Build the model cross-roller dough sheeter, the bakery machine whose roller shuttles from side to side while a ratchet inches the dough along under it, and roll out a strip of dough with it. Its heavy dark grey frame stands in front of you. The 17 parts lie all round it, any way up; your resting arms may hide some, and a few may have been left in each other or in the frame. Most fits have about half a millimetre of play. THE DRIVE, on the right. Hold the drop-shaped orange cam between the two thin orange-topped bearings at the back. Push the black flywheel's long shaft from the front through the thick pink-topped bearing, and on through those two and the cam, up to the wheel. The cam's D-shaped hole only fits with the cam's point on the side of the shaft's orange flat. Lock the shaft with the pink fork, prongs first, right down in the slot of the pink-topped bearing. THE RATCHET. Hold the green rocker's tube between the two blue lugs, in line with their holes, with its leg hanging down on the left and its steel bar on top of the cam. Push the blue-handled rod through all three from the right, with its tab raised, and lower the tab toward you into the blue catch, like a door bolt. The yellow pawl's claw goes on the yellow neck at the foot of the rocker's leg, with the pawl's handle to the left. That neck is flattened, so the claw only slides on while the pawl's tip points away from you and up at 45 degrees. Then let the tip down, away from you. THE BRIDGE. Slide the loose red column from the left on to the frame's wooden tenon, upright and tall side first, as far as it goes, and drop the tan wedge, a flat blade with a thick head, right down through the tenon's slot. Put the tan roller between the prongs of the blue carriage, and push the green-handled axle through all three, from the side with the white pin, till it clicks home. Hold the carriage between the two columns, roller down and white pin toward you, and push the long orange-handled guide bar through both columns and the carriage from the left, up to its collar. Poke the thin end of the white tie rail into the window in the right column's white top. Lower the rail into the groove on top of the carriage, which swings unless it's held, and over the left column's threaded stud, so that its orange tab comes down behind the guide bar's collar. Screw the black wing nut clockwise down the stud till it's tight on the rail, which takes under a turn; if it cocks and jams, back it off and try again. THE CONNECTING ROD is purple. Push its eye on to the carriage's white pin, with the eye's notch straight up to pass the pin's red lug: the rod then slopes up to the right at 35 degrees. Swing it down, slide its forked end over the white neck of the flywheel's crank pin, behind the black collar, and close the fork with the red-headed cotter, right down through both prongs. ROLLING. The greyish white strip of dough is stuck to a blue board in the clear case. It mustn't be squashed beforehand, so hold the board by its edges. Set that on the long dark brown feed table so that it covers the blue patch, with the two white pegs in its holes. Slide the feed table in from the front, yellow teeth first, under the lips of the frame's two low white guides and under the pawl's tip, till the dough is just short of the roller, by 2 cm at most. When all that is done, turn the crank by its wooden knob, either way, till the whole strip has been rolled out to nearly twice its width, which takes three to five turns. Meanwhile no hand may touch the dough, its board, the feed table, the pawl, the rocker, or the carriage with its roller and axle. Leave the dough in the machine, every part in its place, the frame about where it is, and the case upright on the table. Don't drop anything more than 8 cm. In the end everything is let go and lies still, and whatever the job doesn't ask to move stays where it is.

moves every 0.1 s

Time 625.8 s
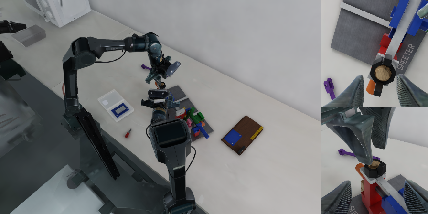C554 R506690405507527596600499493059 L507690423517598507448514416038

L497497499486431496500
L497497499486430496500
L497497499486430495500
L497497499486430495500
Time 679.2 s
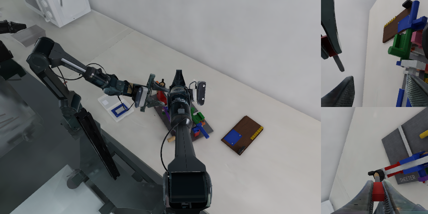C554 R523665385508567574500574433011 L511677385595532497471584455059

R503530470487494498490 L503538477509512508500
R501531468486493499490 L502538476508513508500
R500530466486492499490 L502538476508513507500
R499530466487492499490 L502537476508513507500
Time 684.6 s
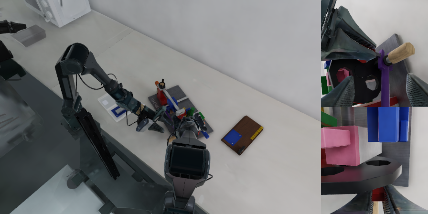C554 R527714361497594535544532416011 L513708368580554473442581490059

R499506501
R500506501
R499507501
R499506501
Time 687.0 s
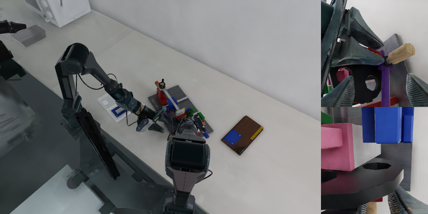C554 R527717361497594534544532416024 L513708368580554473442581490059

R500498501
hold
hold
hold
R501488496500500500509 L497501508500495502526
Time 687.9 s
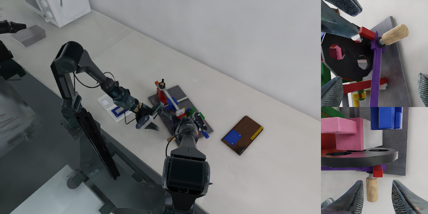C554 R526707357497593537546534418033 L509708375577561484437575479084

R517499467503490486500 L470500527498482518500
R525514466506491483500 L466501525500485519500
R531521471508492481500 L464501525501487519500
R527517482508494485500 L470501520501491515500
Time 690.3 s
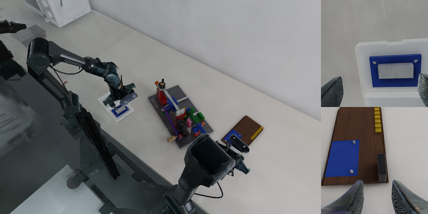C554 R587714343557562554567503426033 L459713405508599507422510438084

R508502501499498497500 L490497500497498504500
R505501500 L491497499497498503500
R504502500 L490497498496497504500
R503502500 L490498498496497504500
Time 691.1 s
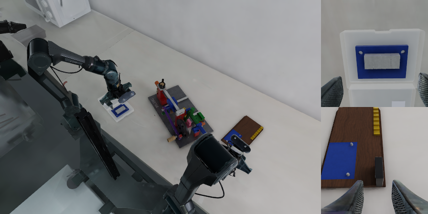C554 R589715343557561554568501427033 L454713406501600502426502433084

L496498497
L497498497
L497498497
L497498497
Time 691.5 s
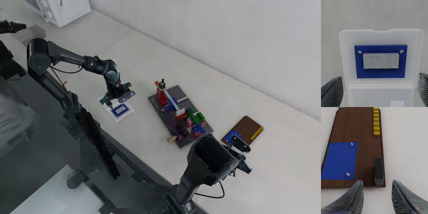C554 R589715343557561554568501427033 L453713405500600502426502432084

L498498497
L499498498
hold
hold
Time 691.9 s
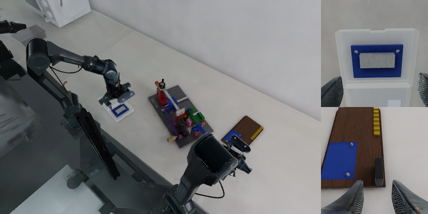C554 R589715343557561554568501427033 L453713405499600501426500433084

hold
hold
R506506505
R513512509
R511510508
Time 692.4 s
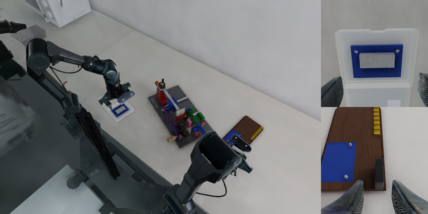C554 R591717345557562554569501427033 L453712405499600501426500433084

R511509508500500499500
R511508508
R511508508
R509507507
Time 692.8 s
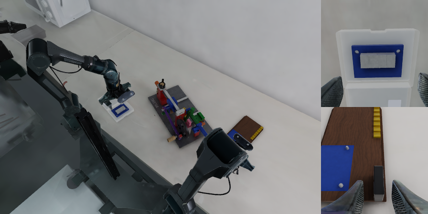C554 R594720347557562555570500428033 L453712405500600501426500433084

R507507506
R506506506
R505505506
R505504506
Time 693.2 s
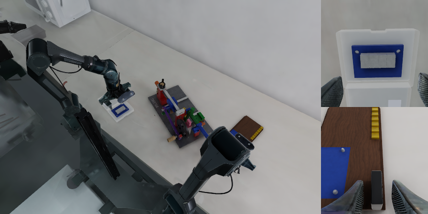C554 R596722349557562554569500428033 L453712405500600501426501433084

R505505505
R503504505
R501502503
R500500502
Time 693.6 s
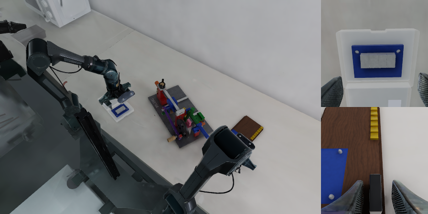C554 R598724349557562554569500428033 L453712405500600501426501433084

hold
R499499502
hold
hold
hold
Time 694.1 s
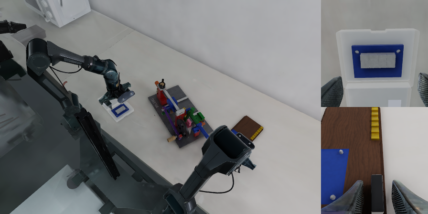C554 R597724350557561554569500427033 L453712405500600501426501433084

hold
hold
R500500500500500499467
R500500500500500499467
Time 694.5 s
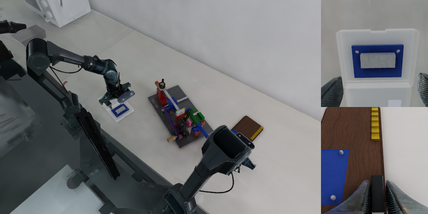C554 R598723350558561554569500427015 L453712405500600501426501433084

R500500500500500499481
R500501499500501500490
R500501499500500500490
R500501499500500500489
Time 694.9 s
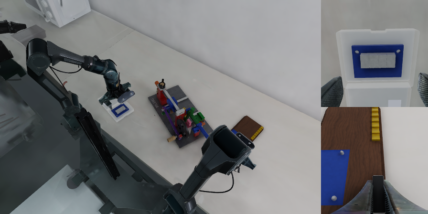C554 R598723350558561554568500427011 L453712405500600501426501433084

hold
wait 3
L500511501
L500520502
L499520501
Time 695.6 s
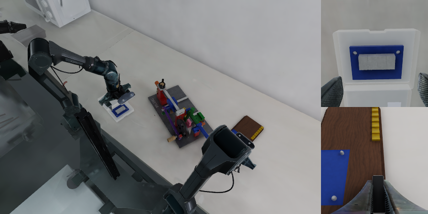C554 R598723350558561554568500427011 L452715405499600501426500432084

L500522501
L500521501499501499500
L500520501
L499518500
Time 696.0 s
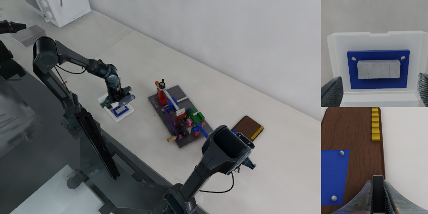C554 R598723350558561554568500427011 L453720405500600500426500433084

L499515500
L499514500
L499512500
L498509499
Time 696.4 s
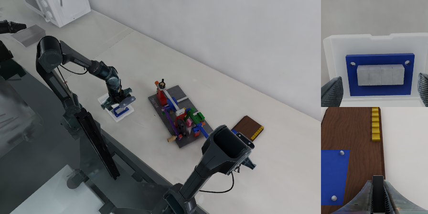C554 R598723350558561554568500427011 L453723405500600500426500433084

L498506499
L498505499
L498505499
L498507499
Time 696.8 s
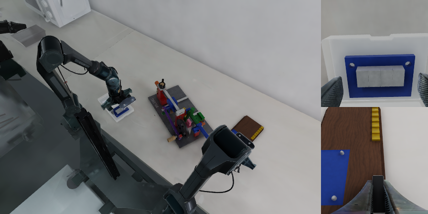C554 R598723350558561554568500427011 L453724405500600500426500433084

L498508499
L499508500
L500508500
L500505500
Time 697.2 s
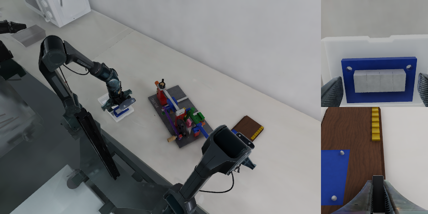C554 R598723350558561554568500427011 L453726405500600500426500433084

L499503500
L499502499
L499502499
hold
hold
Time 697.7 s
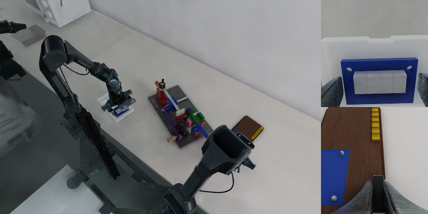C554 R598723350558561554568500427011 L452727405500600500426500433084

hold
hold
hold
L500500500500500500482
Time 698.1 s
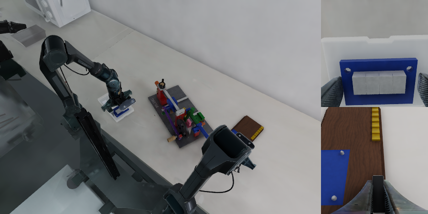C554 R598723350558561554568500427011 L452727405500600500426500433080

L500500500500500500482
L500500500500500500491
L500500500500500500492
L500500500500500500492
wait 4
R500489500 L500491500
R500479500 L499482500
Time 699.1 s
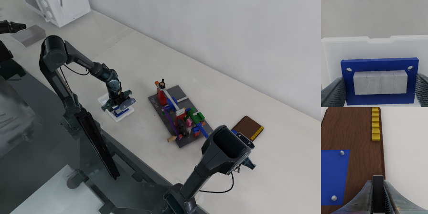C554 R597723350557562554569500427011 L452726405500600500426500433076

R495465508502498499490 L500473502
R493454517506496496490 L500469503500499500490
R490449525510494494490 L494474512500495501490
R487449530511493494490 L488480520500492501490
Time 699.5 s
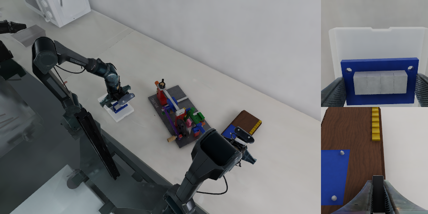C554 R594713353555560558573499431011 L451719407500600500428500430076

R485451530511492494490 L484485525500490501490
R490462523509495495490 L489488519500493500490
R488462523510494496490 L486491522500492500490
R484460525510494496490 L482492526500490500490
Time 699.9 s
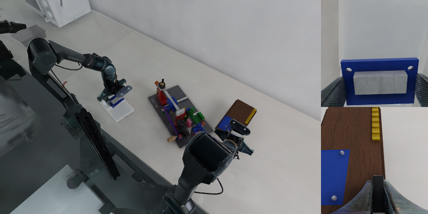C554 R588705359552555565578500438011 L446717414499600499437499423076

R480456528511492496490 L478493531501488500490
R485462523510494496490 L484494523501491500490
R484462523510494497490 L485492524501491499490
R480461525511493497490 L482490528501490499490
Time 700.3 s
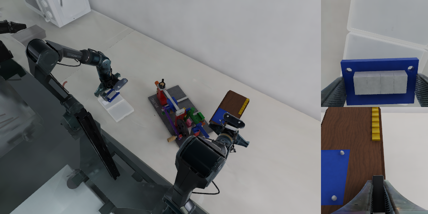C554 R581698365547551572583502445011 L440716423499600499447499415076

R475457528512491497490 L479488533501488500490
R482461523511493497490 L484490524501492500490
R480462523510493498490 L484490523500491500490
R476461524510493499490 L482489524500490500490
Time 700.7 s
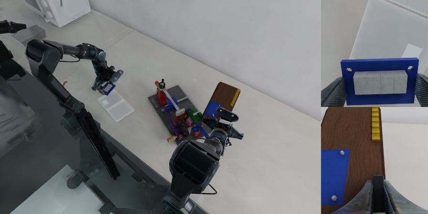C554 R573692371540547578588503453011 L434713432500600500458500409076

R470459527511491499490 L479487529500488500490
R478463522510493499490 L484489522500492500490
R476464522509493500490 L486491518499493500490
R472464523509492501490 L486491516499494500490
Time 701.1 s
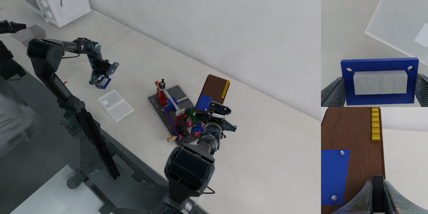C554 R564687376532545583592505461011 L429711439500600501469501405076

R466462525509491502490 L486491517499493500490
R474465520509493501490 L489492513499495500490
R473467520508493501490 L494494507
R469468521507492502490 L498496502
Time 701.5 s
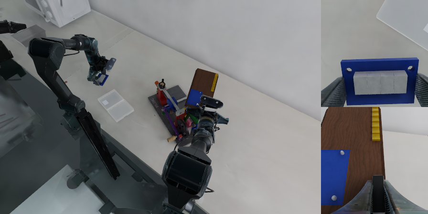C554 R554683382524544587595508470011 L425709443500600501474501403076

R463467524507491503490 L500497500
R472468520507493503490 L500497500
R471470520507494503490 L500497500
R467471521505494504490 L500497500
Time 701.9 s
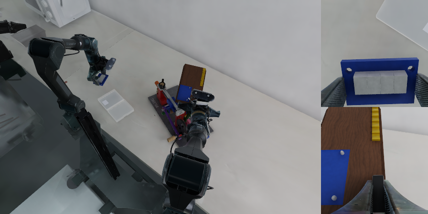C554 R544680387515545588597510479011 L425709443500600500474500403076

R461472524504493505490 L500497500
R471473520505495505490 L500498501
R471477521504495504490
R467482524502495504490
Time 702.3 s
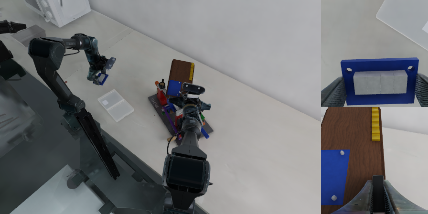C554 R534677392507546588598512486011 L425708443500600500474500404076

R462485527500494505490
R470484522501496505490
R471486522500498505490
R468488525499498504490
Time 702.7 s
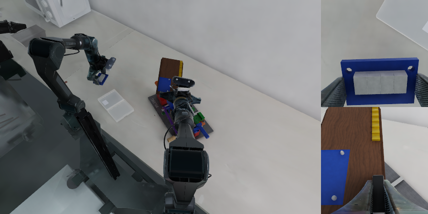C554 R523678398501551586599513490011 L425708443500600500474500404076

R464491529498498504490
R472489523500499504490
R472491524500500504490
R470493527500501503490
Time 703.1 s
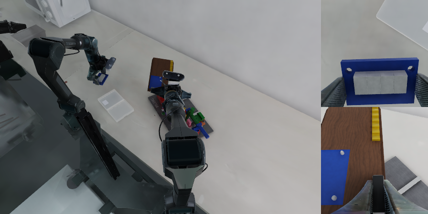C554 R514680405499557582599514492011 L425708443500600500474500404076

R467495531499501503490
R473493524
R474494525501502502490
R472497527500503501490
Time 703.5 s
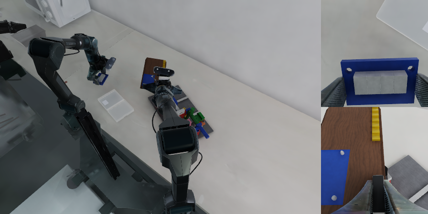C554 R505684412500560580599513491011 L425708443500600500474500404076

R469500531499503501490
R475496524
R476498523501503501490
R474501525501504500490
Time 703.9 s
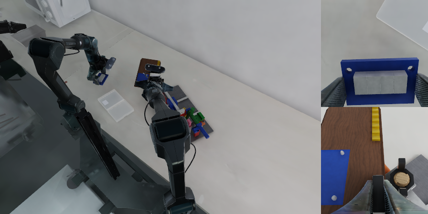C554 R498690419503564577599510488011 L425708443500600500474500404076

R472505529501505500490
R477500523502504500490
R477501522502504500490
R475503524503505500490
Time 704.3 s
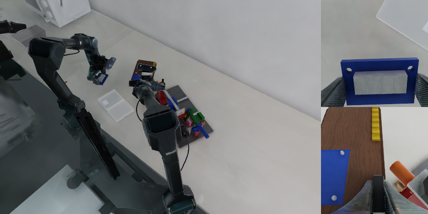C554 R490697426508566575599506485011 L425708443500600500474500404076

R474507528503506499490
R480502522503505500490
R480504520504506500490
R479507521505506499490
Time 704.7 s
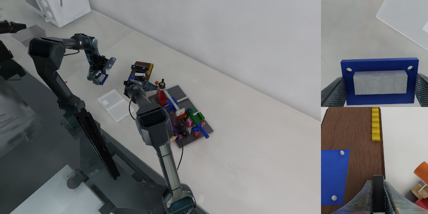C554 R483705432514566574598502480011 L425708443500600500474500404076

R478510524506508499490
R483505519505506499490
R486504515505505500490
R488502513506504501490
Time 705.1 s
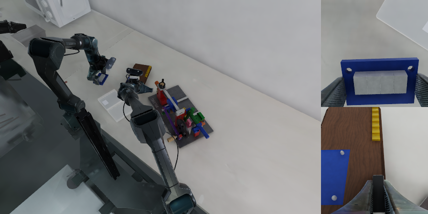C554 R478714436520565574597498476011 L425708443500600500474500404076

R491500513506504501490
R492499512506504501490
R494492509505503501490
R495489507505502502490
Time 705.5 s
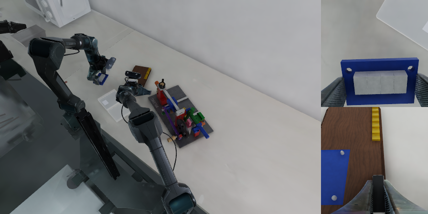C554 R477720438522564574596497474011 L425708443500600500474500404076

R496488507505502503490
R496488507505502503490
R496490506505501503490
R496490506505501503490
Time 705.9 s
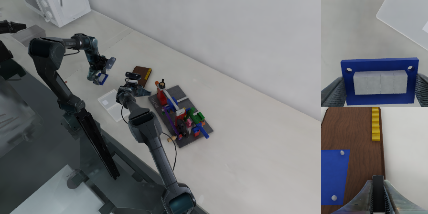C554 R477721438523563574596497473011 L425708443500600500474500404076

R496492506505501503490
R496493505504501502490
R495492504504500502490
R495490504503500502490
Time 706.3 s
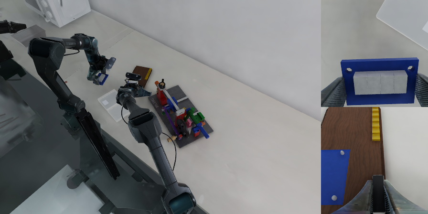C554 R477722439523562575596497472011 L425708443500600500474500404076

R495490504503500502490
R496490504503500502490
R495490504503500503490
R496490503503500502490
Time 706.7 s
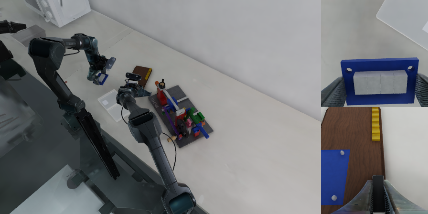C554 R477722439523562575596498472011 L425708443500600500474500404076

R496490503
R497491503
R498492503
R499494502
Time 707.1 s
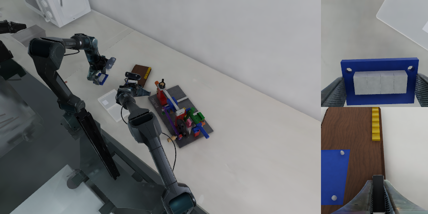C554 R476721439523561576596499472011 L425708443500600500474500404076

R500495501
R500496500
R500497500
R500497500
R500498500
hold
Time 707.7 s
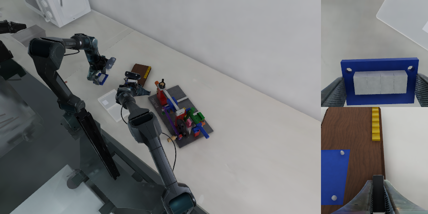C554 R476720440522561576596500472011 L425708443500600500474500404076

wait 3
R501504500
R501506500499500501490
R501509499
R502510499
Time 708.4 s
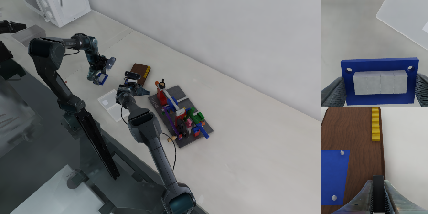C554 R476720440521560577596501473011 L425708443500600500474500404076

R503512499
R504514499
R504514499
R504514498
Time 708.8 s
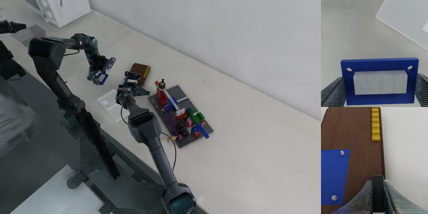C554 R475720440521560577596502473011 L425708443500600500474500404076

R505513498
R505513498
R504512498
R504512498
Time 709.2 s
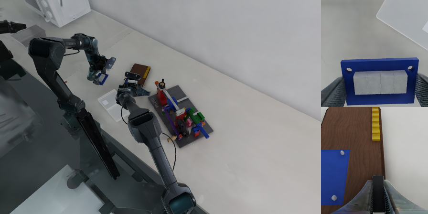C554 R475721440521560577596502473011 L425708443500600500474500404076

R504511499
R504507499
R503503500
R503500500
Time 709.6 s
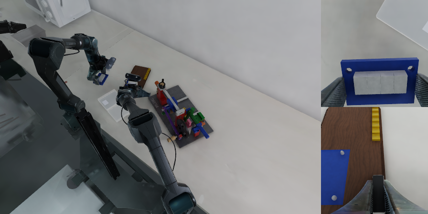C554 R476723439521561576596501473011 L425708443500600500474500404076

R502500500
R502500500
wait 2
R501500500499500500514
R501500500499500500514
R501500500500500500511
hold
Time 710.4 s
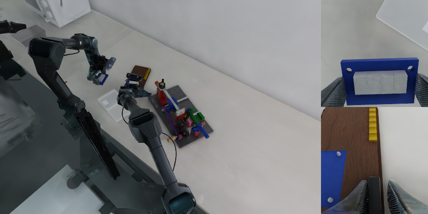C554 R477723440522561576596501472023 L425708443500600500474500404076

R497500500
R497500499
R497500499
R498500499
R497500499
R497500499
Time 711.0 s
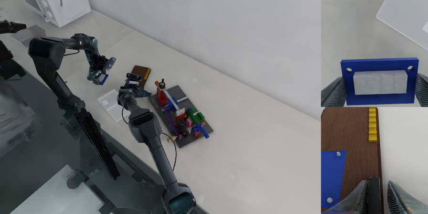C554 R477723440522561576596500472023 L425708443500600500474500404076

R498500500
hold
R496493490 L513502503500500499490
R493486480 L526504507
R494481475499500500500 L538507508499500499490
